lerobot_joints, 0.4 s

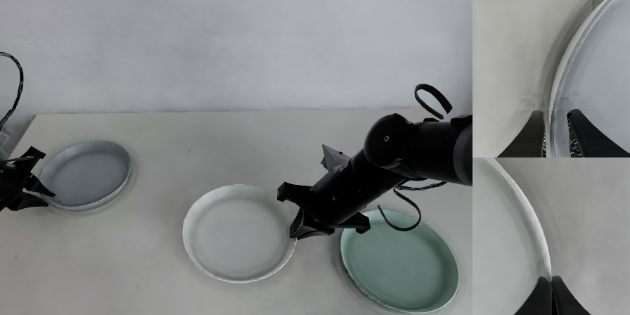R joints 22 105 -61 34 42 5, 304 -74 68, 5 46 -89, -8 -88 -46, 3. L joints 23 113 -66 -47 40 5, 400 378 26, 36 -28 -89, 72 -52 46, 17. Camera 12 10 523, 70 2 -71, 2 -100 -1
{"right_j1.pos": 22.3, "right_j2.pos": 104.8, "right_j3.pos": -61.1, "right_j4.pos": 34.4, "right_j5.pos": 42.2, "right_j6.pos": 5.3, "right_grip.pos": 3, "left_j1.pos": 23.3, "left_j2.pos": 113.3, "left_j3.pos": -66.4, "left_j4.pos": -47.0, "left_j5.pos": 40.3, "left_j6.pos": 5.0, "left_grip.pos": 18}

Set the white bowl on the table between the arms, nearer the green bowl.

{"right_j1.pos": 22.0, "right_j2.pos": 105.9, "right_j3.pos": -60.5, "right_j4.pos": 35.8, "right_j5.pos": 41.9, "right_j6.pos": 3.8, "right_grip.pos": 0, "left_j1.pos": 23.3, "left_j2.pos": 113.3, "left_j3.pos": -66.4, "left_j4.pos": -47.0, "left_j5.pos": 40.3, "left_j6.pos": 5.0, "left_grip.pos": 19}
